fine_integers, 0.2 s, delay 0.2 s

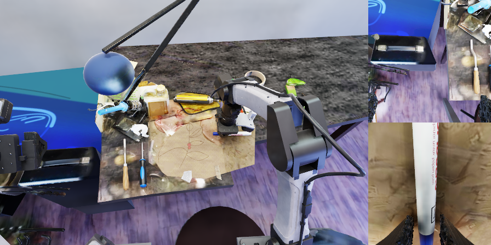R 391 -135 16, -1 2 -100, -100 4 1, 26. L 209 364 313, 58 6 -82, 5 -100 -4, 94. Camera -1 32 709, 54 -3 -84, -5 -100 0
39127,-13505,1584,-21722,22527,352,2571,20850,36449,31282,-29409,-527,-9341,9400

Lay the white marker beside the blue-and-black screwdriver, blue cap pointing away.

39584,-13593,5221,-21472,22367,73,2705,20852,36439,31256,-29413,-524,-9326,9400
